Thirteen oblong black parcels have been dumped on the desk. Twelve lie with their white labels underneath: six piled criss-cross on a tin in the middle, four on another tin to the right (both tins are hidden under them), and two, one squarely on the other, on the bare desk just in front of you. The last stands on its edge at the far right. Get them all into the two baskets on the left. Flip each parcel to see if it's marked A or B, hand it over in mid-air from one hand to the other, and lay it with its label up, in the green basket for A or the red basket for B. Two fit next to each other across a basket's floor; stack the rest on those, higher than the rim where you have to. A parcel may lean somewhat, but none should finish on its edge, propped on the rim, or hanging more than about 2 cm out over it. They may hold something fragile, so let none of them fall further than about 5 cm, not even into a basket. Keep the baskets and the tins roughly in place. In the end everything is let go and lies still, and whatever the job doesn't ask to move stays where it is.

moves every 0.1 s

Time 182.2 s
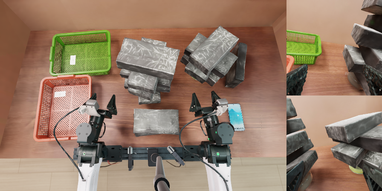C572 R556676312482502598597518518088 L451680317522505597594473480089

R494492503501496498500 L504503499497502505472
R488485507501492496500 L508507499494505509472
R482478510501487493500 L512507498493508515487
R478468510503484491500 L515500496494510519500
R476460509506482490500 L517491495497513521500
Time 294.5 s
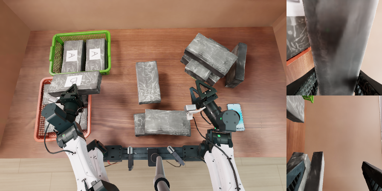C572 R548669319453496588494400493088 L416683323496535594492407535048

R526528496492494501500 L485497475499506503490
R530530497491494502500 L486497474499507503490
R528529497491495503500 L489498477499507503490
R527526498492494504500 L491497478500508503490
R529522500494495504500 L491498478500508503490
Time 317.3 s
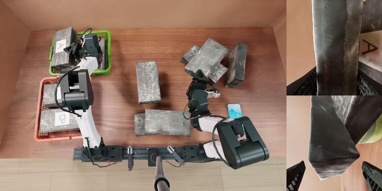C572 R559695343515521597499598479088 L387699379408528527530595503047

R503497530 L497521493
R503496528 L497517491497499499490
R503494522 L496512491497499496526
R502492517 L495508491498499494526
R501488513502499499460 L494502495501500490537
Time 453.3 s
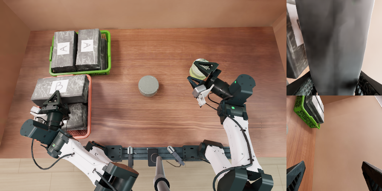C572 R542658329426511566503402520088 L403673313492523597491403522048

R520516503488516505500 L481500484499505504490
R518517504489514504500 L487500488500505504490
R516518504490513504500 L490499491500506505490
R514518504490512504500 L492499493500505504490
R513519503490511504500 L493500494501504503490
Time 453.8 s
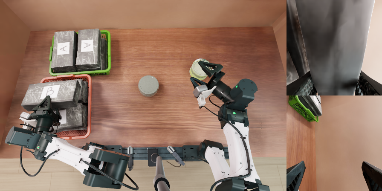C572 R546658329434513574508403524088 L394673308490526596493404526048

R512518504491510504500 L495500495501504502490
R511519504492509503500 L497501496501504500490
R510519503491508503500 L497501496501504500490
R509519503491507503500 L497501496501503500490
R508518502492507504500 L497501497501503500490
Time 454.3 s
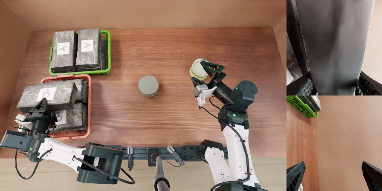C572 R547658329439514578511404526088 L391673306490528596494404527048

R507517503493506503500 L498501498502503500490
R507518502493505503500 L501501499502503499490
R506518503493504503500 L503501500502503498490
R506518502493504503500 L504500501502503498490
R504514502494503502500 L504501501502503497490
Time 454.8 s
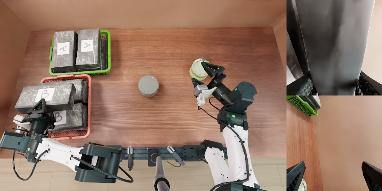C572 R548660329441516579514405529088 L390673305489528595496404527048

R503510502496502502500 L504501501502503497490
R502506502 L504501501502503497490
R502504501 L503501500502503498490
L502500500
hold
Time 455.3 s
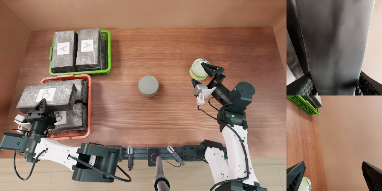C572 R549663329442517580516407532088 L391674305492527596494404526048

hold
hold
hold
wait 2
L501508503500498501490
L502516506500497501490
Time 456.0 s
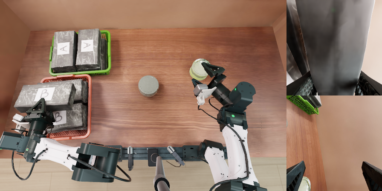C572 R549662329442517580516406531088 L389672306491524597500403524048

L506526506499497497490
L510536505497497491490
L507531503497497492490
L506525502496498493490
L505519502494498493525
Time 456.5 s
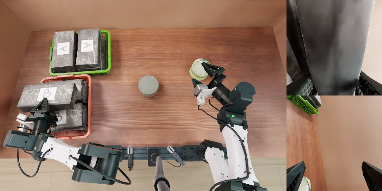C572 R549663330442517580516406531088 L390677307490524596499403524049

L505516502491499494525
L503512502487499496537
L499504502485499501517
L496505500482499504508
L495510497480498503500
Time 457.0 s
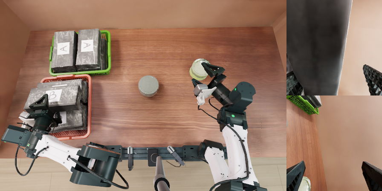C572 R549663330442517580516406531088 L393679307494539592491408539088

L495515494479498503500
L495516491479498504500
L495515489482499504500
L496513488485499504500
L497511488489499503500
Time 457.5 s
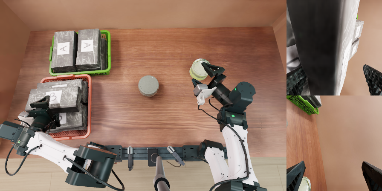C572 R549663330442517580516406531088 L393682304494556583491417555088

L497508487492499503500
L498504484494499503500
L498501481495499502500
L498490479496500503500
L499481479497501503500
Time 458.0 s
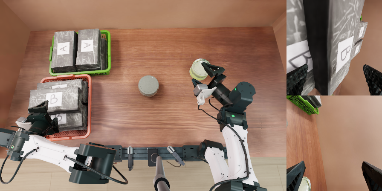C572 R549663330442517580516406531088 L393680297493560580488420559088

L505473486500503505500
L512471493501505506500
L525479504503507507500
L533486512505508508500
L537493515505508506500
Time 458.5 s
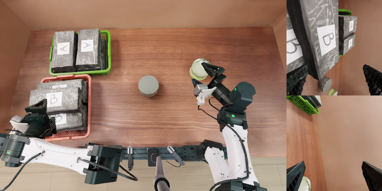C572 R549663330442517580516406531088 L400666297493554584503416554088

L540503517505508501500
L542511517504507496500
L543513518504506494500
L530515511502502492500
L528517509500501491500
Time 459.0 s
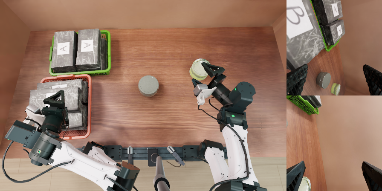C572 R549663330442517580516406531088 L416660305500543590519411542088

L529518512500501493500
L530519512499501494500
L529519512499499493500
L527521514498498493500
L515523509496495492500
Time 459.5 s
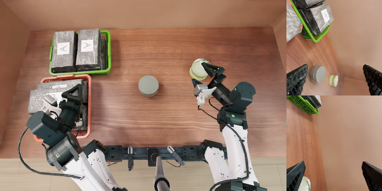C572 R549663330442517580516406531088 L434657311514533593527408528088

L511524510496492493500
L514522514498493496500
L523520517499496498500
L520521519499494498500
L506523515497490499500
